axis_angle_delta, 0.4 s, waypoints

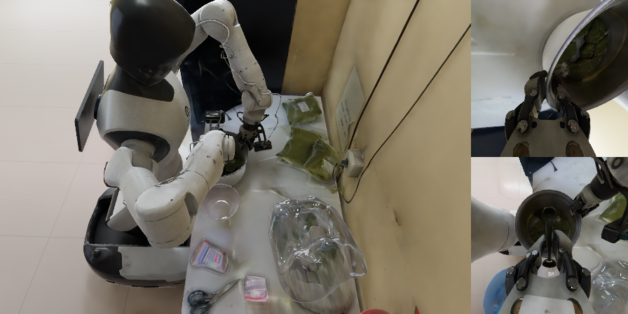R 240 -5 239, -2 66 -75, 100 4 1, 14. L 328 87 109, -18 -19 -97, -87 -43 24, 7. Camera 311 -726 1147, -1 59 -81, 100 3 1

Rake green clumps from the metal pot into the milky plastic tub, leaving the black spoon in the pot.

right position: -0.4 1.0 -0.1; rotation: -0.33 -0.53 0.78 0.7; gripper: 0.0
left position: 0.0 0.0 0.0; gripper: 0.0
